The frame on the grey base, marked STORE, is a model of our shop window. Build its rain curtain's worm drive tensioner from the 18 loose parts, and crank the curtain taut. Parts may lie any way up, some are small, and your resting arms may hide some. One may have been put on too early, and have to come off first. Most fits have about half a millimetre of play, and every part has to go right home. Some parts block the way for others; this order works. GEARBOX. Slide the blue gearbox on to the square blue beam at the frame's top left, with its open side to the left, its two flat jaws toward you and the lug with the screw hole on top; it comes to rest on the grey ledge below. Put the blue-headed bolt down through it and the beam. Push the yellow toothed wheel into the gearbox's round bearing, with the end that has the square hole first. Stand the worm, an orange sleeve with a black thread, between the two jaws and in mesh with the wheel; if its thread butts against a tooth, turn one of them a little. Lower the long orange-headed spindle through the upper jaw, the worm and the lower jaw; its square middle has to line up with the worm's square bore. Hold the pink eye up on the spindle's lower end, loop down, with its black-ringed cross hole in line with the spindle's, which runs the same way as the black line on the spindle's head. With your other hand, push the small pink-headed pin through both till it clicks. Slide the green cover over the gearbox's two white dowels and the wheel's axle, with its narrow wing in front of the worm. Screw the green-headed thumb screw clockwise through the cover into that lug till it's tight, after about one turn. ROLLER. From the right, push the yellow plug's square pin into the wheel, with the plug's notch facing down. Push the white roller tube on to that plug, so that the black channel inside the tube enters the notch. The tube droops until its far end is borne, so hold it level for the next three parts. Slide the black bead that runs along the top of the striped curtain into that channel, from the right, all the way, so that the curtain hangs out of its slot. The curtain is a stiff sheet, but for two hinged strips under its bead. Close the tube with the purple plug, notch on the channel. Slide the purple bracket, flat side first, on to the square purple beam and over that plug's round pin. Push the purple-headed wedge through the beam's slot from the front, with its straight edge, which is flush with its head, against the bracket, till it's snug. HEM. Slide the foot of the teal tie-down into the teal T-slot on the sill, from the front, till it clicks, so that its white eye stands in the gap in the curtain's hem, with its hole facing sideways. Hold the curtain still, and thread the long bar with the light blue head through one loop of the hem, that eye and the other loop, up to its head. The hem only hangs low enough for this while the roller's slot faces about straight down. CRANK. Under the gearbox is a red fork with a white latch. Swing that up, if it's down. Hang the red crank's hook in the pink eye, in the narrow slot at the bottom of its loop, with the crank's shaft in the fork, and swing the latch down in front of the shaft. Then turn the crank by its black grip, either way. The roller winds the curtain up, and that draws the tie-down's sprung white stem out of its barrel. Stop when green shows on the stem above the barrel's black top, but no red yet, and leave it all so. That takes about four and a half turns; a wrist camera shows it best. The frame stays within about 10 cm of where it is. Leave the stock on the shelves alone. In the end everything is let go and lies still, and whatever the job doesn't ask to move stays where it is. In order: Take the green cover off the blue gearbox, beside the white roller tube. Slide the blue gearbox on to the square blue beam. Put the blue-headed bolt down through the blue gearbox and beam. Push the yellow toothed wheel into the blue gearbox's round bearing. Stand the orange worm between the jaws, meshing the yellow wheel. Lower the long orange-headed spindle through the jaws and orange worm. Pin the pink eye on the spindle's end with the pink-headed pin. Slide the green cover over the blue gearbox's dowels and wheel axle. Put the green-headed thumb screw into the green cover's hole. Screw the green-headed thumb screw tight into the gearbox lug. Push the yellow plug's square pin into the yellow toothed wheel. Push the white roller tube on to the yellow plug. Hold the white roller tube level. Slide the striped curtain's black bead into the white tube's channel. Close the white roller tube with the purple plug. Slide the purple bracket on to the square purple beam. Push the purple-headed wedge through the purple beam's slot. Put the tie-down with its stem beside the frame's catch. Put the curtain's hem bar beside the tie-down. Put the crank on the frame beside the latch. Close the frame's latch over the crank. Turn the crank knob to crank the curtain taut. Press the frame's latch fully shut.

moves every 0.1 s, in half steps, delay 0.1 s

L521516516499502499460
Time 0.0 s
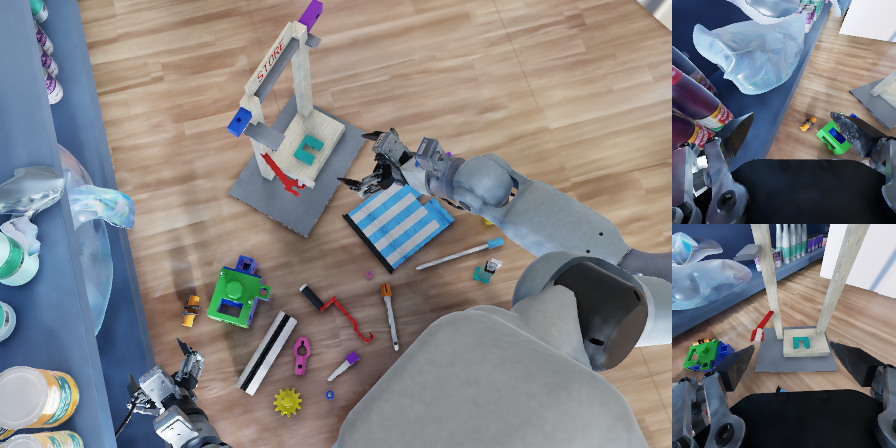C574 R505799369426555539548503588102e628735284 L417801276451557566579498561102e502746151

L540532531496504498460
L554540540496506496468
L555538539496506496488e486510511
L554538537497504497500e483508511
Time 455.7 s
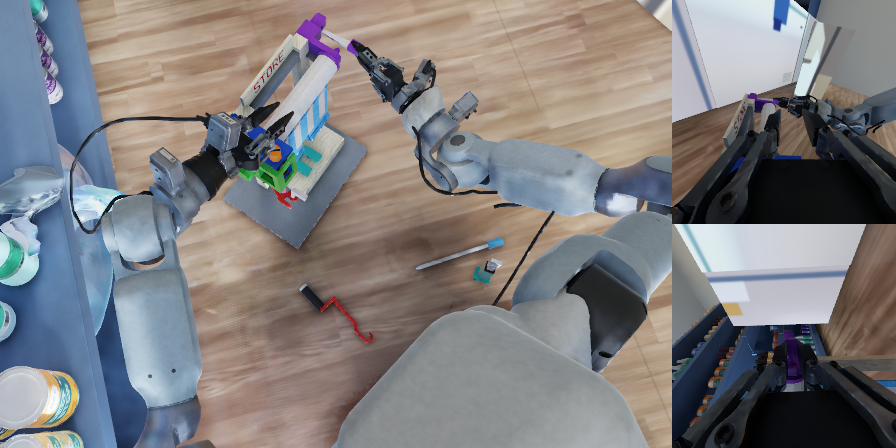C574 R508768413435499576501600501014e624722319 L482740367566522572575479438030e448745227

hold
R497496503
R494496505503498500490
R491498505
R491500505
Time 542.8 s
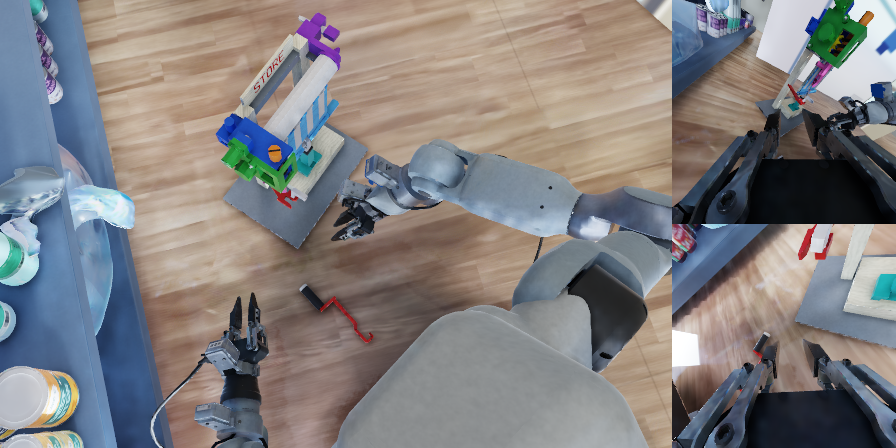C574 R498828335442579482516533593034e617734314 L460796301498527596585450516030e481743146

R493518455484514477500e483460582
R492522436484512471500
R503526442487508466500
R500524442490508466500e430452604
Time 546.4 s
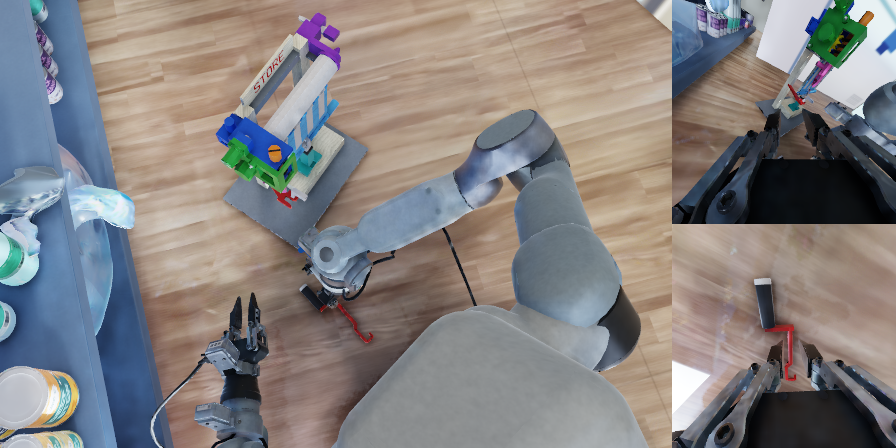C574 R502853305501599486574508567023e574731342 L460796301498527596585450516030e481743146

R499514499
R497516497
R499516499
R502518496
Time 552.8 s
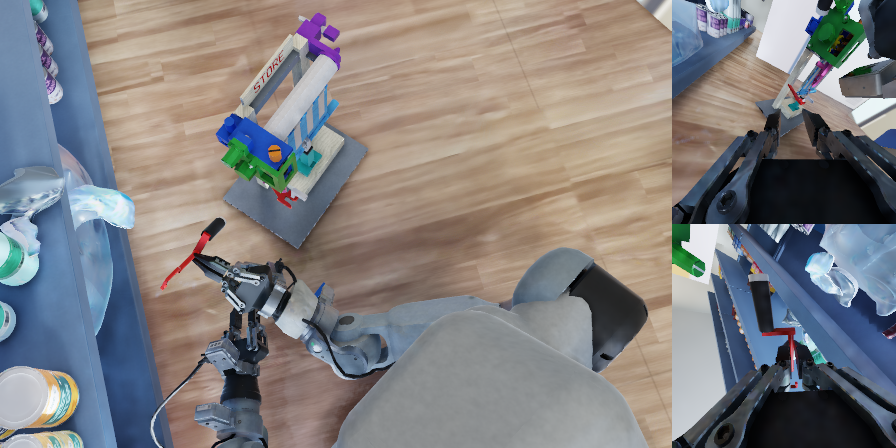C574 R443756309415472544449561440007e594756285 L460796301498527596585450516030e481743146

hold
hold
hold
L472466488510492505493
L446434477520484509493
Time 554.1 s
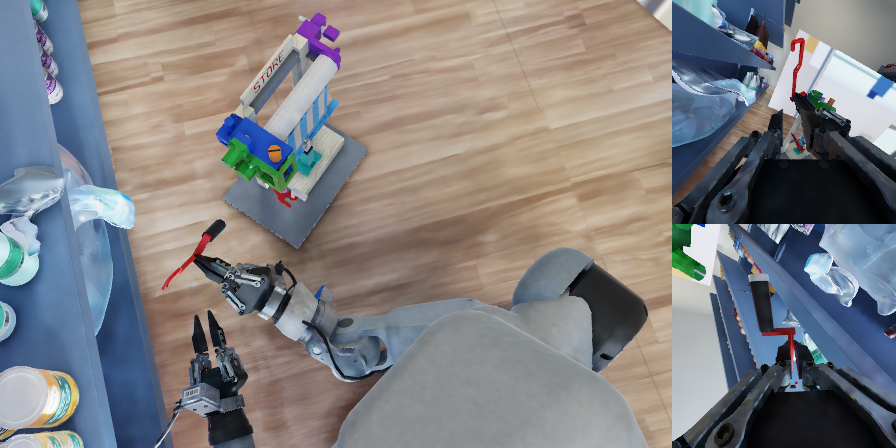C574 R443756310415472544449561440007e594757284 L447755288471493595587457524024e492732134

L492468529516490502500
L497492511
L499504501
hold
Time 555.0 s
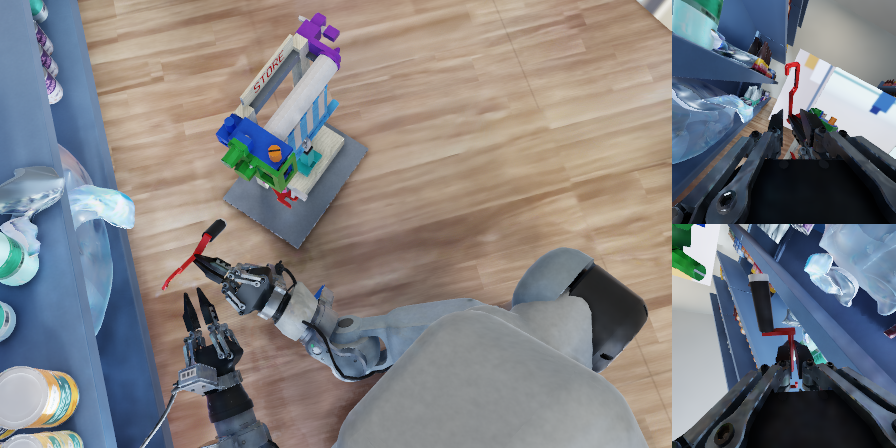C574 R443756310415472544449561440007e594757284 L444750297467487593586455524024e495740142

L491496528
L492496524
L497498514
L495498513
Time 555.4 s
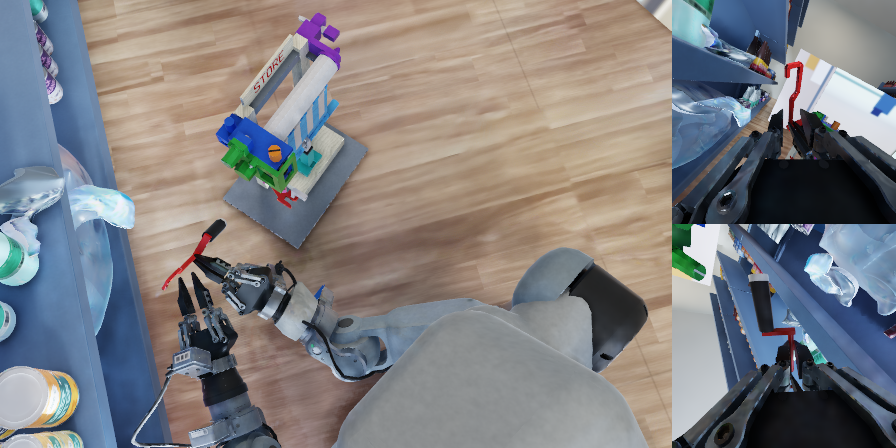C574 R443756310415472544449561440007e594757284 L442749302467487593586455524024e494744146

L495500513
L495498515
L495500515
L495500515
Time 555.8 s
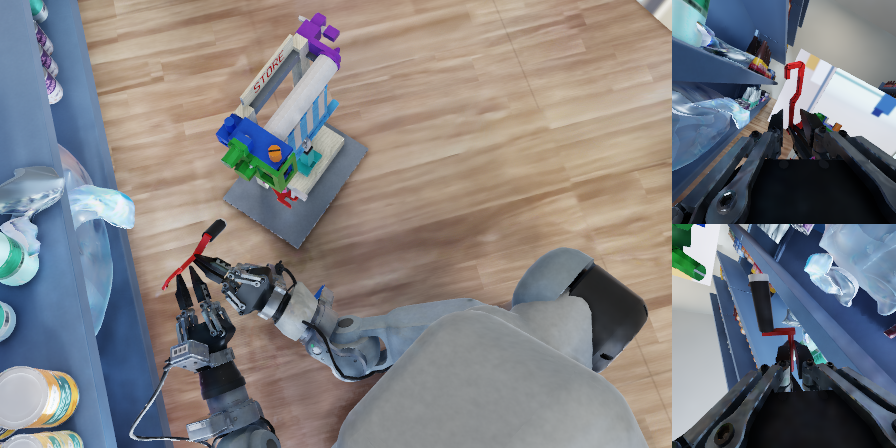C574 R443756310415472544449561440007e594757284 L441749304467487593586455524024e493745148

L495500510
L498500504
hold
hold
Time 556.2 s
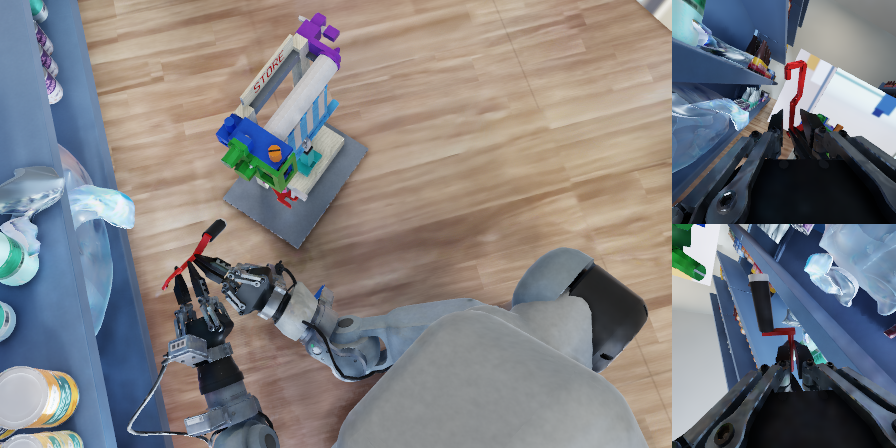C574 R443756310415472544449561440007e594757284 L441749305467487593586455524024e493746150

hold
L500500500500500500477
L500500500500500500477
L500500500500500500486
L499500501500500500494
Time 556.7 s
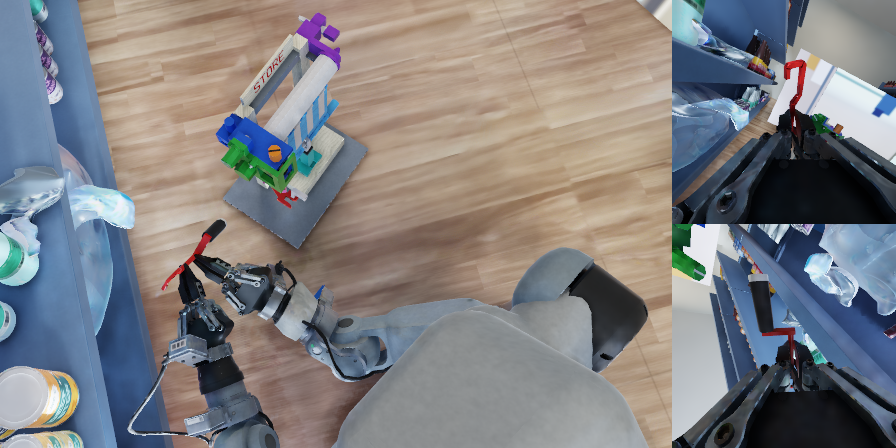C574 R443756310415472544449561440007e594757284 L441749305467487593586455524007e493746150

L500500500500500500494
L500500500500500500494
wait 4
R499500499500500500514
R499500499500500500512
R499500499500500500510
hold
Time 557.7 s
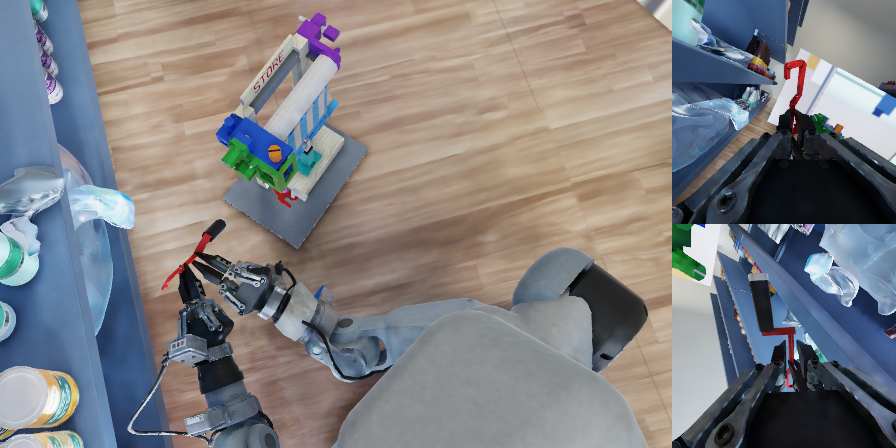C574 R443756310415472544449561440018e594757284 L441749306467487593586455524007e493746150

hold
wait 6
R520506489
R535512481
R539516477
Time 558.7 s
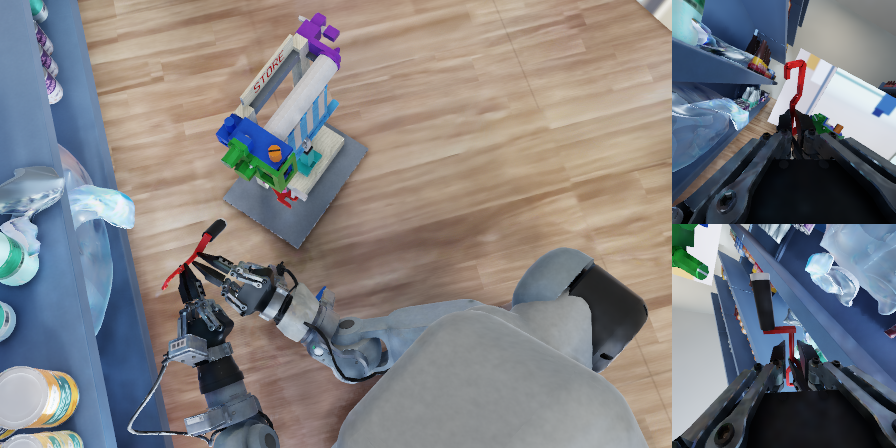C574 R446757308415472544448561440018e595756284 L441749306467487593586455524007e493746150

R523508487
R519506491
R519504491
R520508489
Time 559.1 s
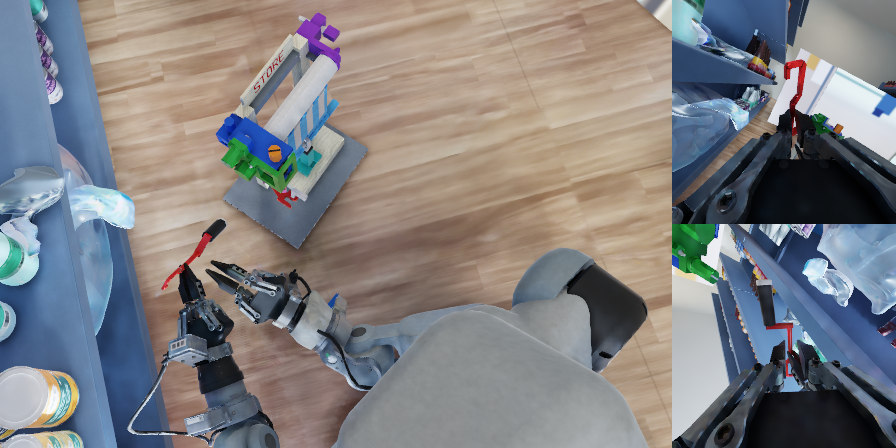C574 R450759306415472544449561440018e599755283 L441749306467487593586455524007e493746150

R517504492
R516504493
R514504492
R516504491
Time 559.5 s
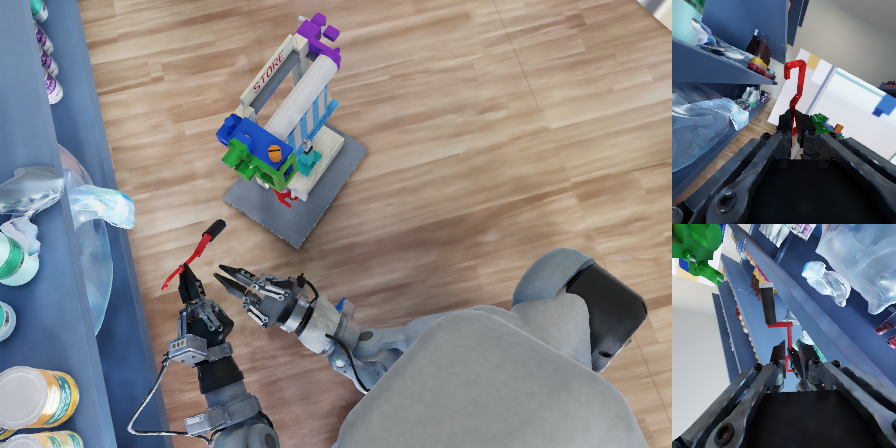C574 R453760304415472544449561440018e601754283 L441749306467487593586455524007e493746150

R514504492
R509502495
R503500497
hold
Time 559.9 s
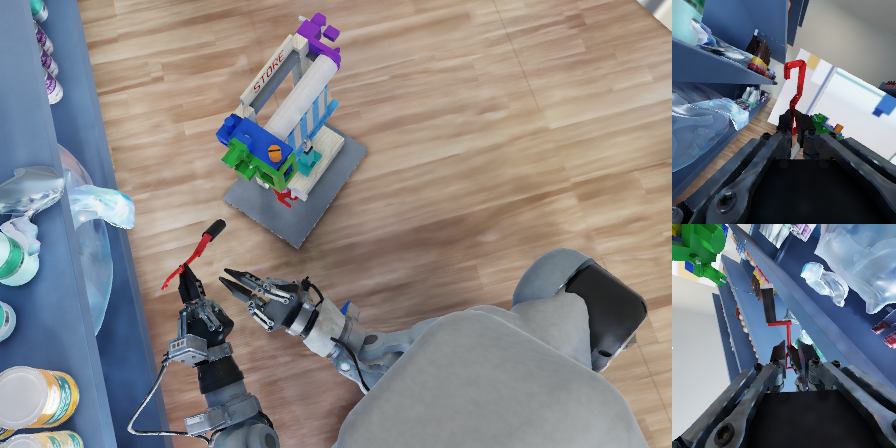C574 R454760303415472544449561440018e604753283 L441749306467487593586455524007e493746150

hold
R521520511506498492500
R540540522510494482500
R550552530512494478500
R550546530513494479500
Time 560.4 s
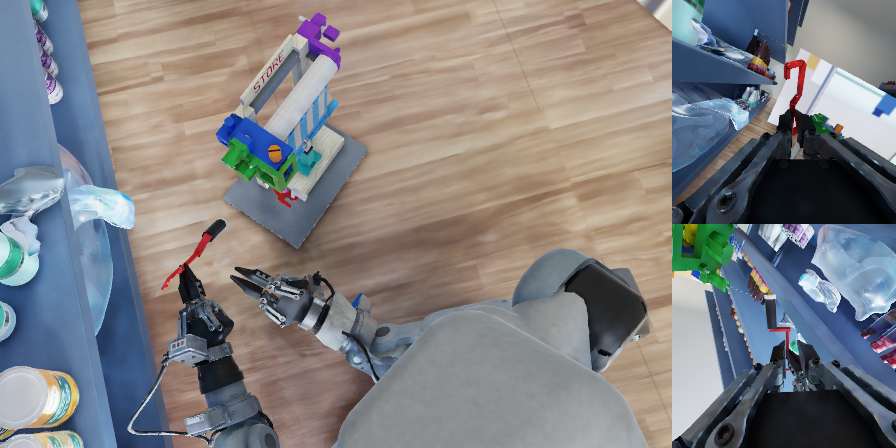C574 R460766306411478540457569442018e609749288 L441749306467487593586455524007e493746150

R549548528512494478500
R549548531512494478500
R547546530512494478500 L518518516493508504494
R550548530515494478500e540460525 L536536529486514505494
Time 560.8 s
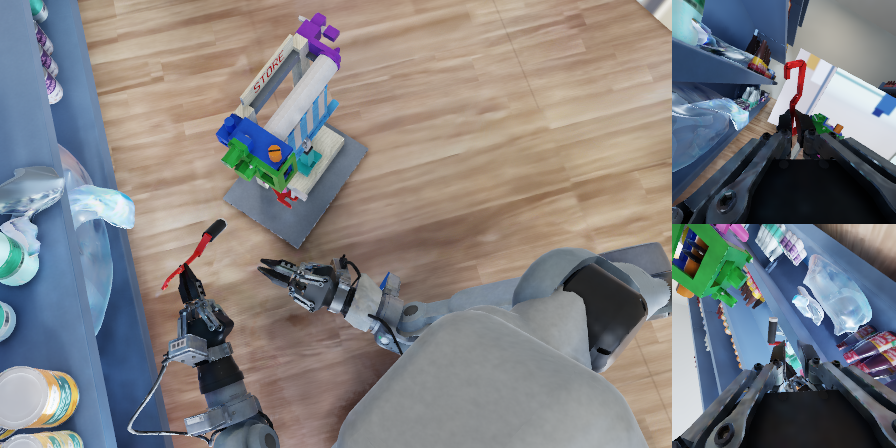C574 R470776312407489534471580447018e618741295 L442751306468488594587456524007e492747150

R549548528513492479500e536462521 L544542535483516508494
R550550530512494478500 L546542537484516509494
R550552533512494478500 L547544538484516507494
R549550528512494478500 L547546538484516507494
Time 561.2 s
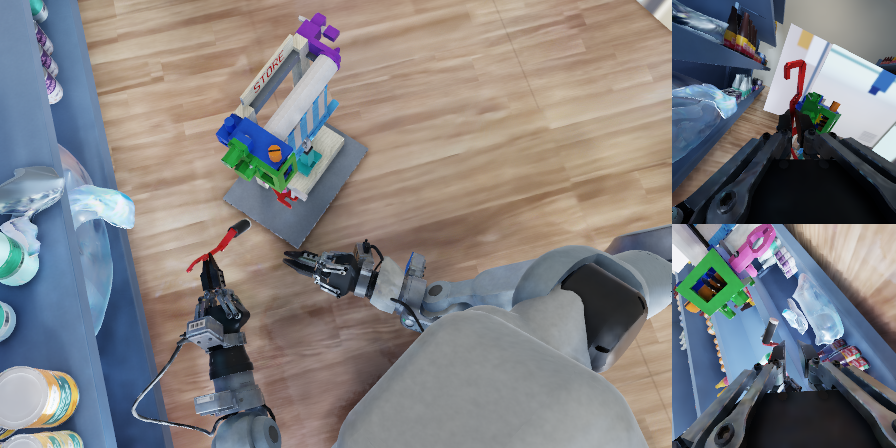C574 R479785317404500529486587453018e624733301 L451760314480499598591463518007e488748153

R550550530513492476500 L546544537486516508494
R550550530513492476500 L546546537486516508494
R550550533513494479500 L548544537484516507494
R550550530513494479500 L548544537486516505494
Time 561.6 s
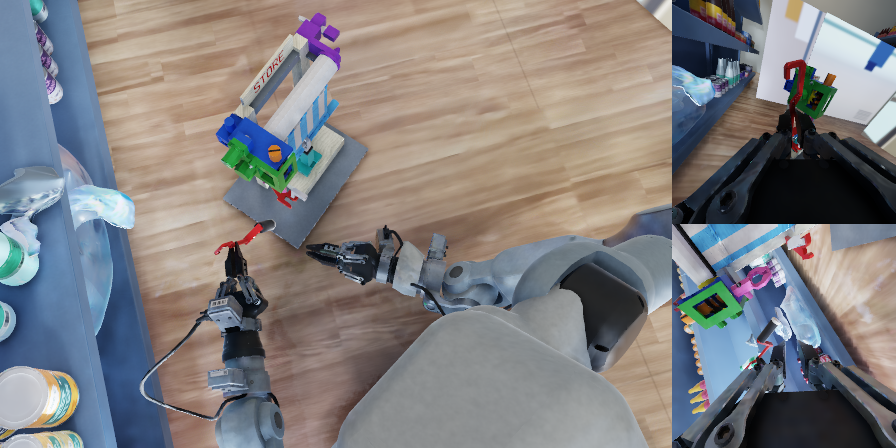C574 R489794322404512524502592461018e628726308 L460769320490509599595470512007e484751157

R551554531513494476500 L547542538487516507494
R550552533513494476500 L547546538486516508494
R550550530512494478500 L545546540487516507494
R551550531512492478500e510476510 L545546540487516507494
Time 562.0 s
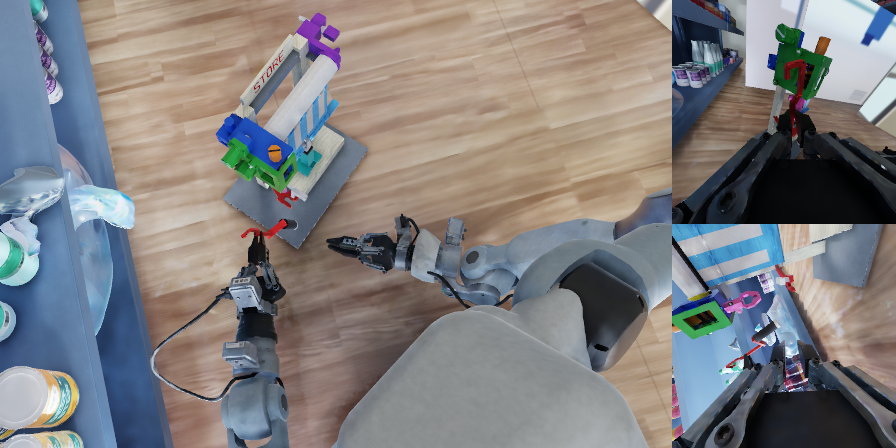C574 R498804328406525521518594470018e630720312 L470778328500519598597475504007e480754164

R551552531515492478500e510478507 L544548538486516508494
R533530524509498486500 L544546538486516508494
R512512510 L541548541486518508494
L541548541486518508494
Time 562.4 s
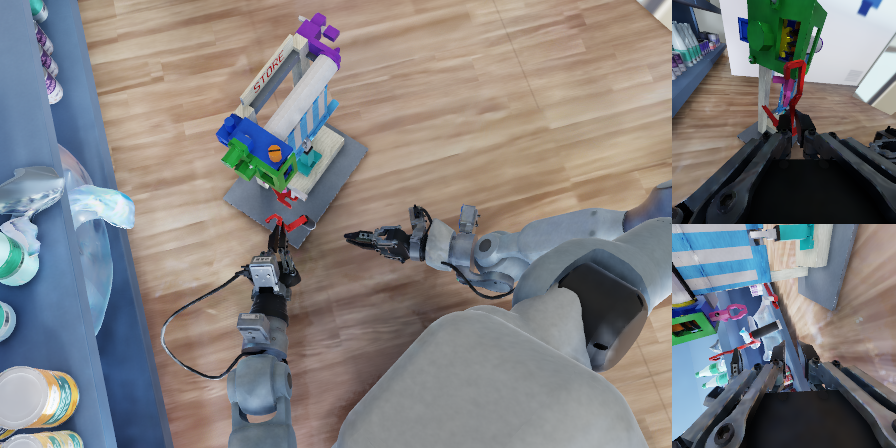C574 R505811331408533520528593476018e632717314 L478789335510529595598480495007e476756173

L535548544486518508494
L537550545484520509494
L527544540486518508494
L516538537486518508494
